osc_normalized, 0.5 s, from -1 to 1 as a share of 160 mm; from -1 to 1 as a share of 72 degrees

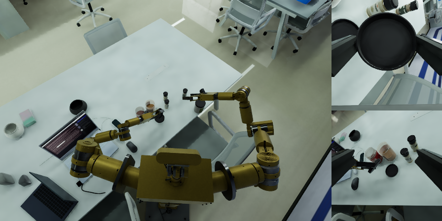R 543 -77 327, 30 78 -55, 62 -60 -52, 90. L 489 112 147, 57 -57 -59, 17 -62 77, 83. Camera -179 43 1423, 48 2 -88, 5 -100 1

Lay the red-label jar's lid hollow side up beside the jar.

[0.004, -0.473, -0.330, -0.208, -0.065, -0.267, -0.99, -0.230, 0.336, -0.471, 0.479, -0.132, -0.247, 0.07]
